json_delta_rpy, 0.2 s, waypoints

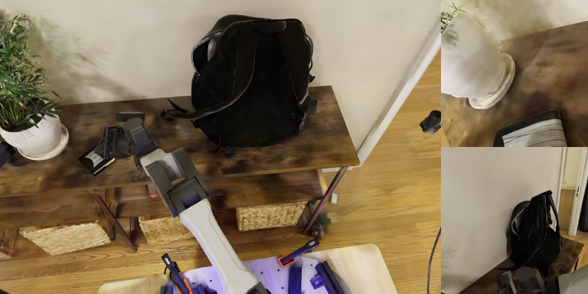R 576 360 53, 58 75 -32, 44 -62 -65, 53. Camera -70 93 999, 54 -9 -84, -16 -99 1

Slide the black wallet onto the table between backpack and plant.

{"arm": {"position": {"x": 5.9, "y": -5.1, "z": 27.8}, "rotation": {"roll": 10.3, "pitch": 6.2, "yaw": -1.5}, "grip": 0.74}}
